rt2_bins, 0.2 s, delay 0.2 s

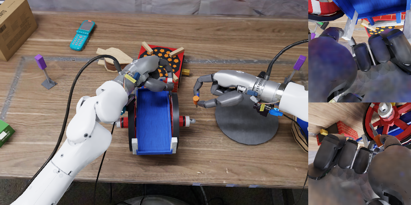R 477 -111 155, -18 69 -70, -97 -23 1, 13, tips -48 -149 236, -46 -170 235, -21 -141 139, -5 -146 136, 10 -155 126. L 544 -40 152, 9 -64 -76, 99 17 -2, 12, tips -42 152 224, -43 174 224, -19 147 133, 3 148 132, 18 156 121. Camera -6 14 848, 56 0 -83, 1 -100 1

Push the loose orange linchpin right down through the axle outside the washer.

0 123 130 123 140 132 124 255 128 128 128 128 128 128 128 128 128 128 128 128 128 128 128 128 128 128 128 128 128 255 128 128 128 128 128 128 128 128 128 128 128 128 128 128 128
